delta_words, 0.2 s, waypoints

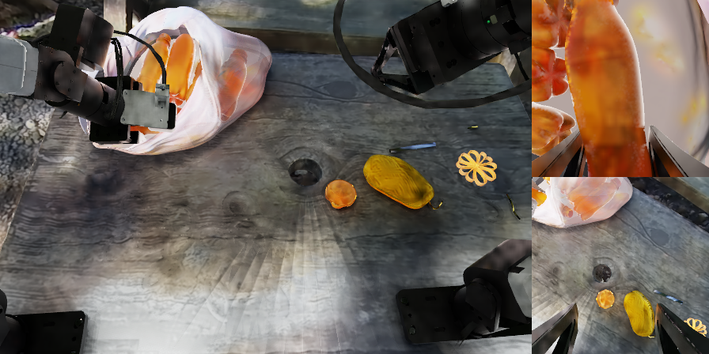R 162 283 324, -32 83 46, 83 0 56, 65. L -202 522 419, 24 88 41, -1 42 -91, 52. Camera 550, 3 86 51, 100 -3 0

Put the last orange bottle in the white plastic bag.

R right 0 tipaway 0 open 1 L right 1 up 4 away 1 tipaway 0 close 1
